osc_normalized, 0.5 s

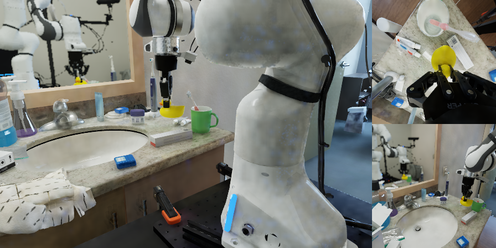R 496 -130 111, 2 -1 -100, -75 67 -2, 23. Camera -217 347 307, 75 -59 -30, -62 -79 0

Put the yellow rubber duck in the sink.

[-0.001, -0.001, 0.003, 0.000, 0.004, 0.000, 0.99]
